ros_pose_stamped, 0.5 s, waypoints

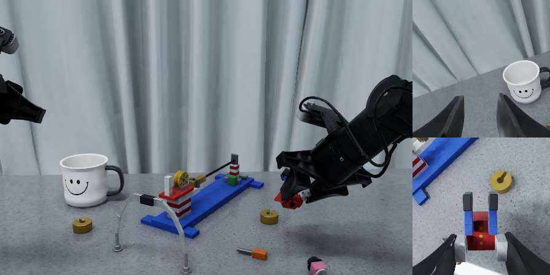R 361 -136 98, 53 42 -74, 28 -91 -32, 39. L 347 308 256, 96 8 -28, -3 -93 -37, 29. Camera -287 31 369, 96 -3 -27, -3 -100 0
right_pose: {position: {x: 0.3613, y: -0.1359, z: 0.0984}, orientation: {x: -0.928, y: -0.086, z: -0.302, w: 0.198}}
right_gripper: {position: 0.0395}
left_pose: {position: {x: 0.3473, y: 0.3080, z: 0.2561}, orientation: {x: -0.789, y: 0.126, z: -0.584, w: 0.142}}
left_gripper: {position: 0.0289}

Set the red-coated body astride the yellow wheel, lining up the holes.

right_pose: {position: {x: 0.3641, y: -0.0978, z: 0.1267}, orientation: {x: -0.912, y: 0.077, z: -0.236, w: 0.326}}
right_gripper: {position: 0.0283}
left_pose: {position: {x: 0.3758, y: 0.2717, z: 0.3209}, orientation: {x: -0.645, y: 0.247, z: -0.689, w: 0.219}}
left_gripper: {position: 0.0345}
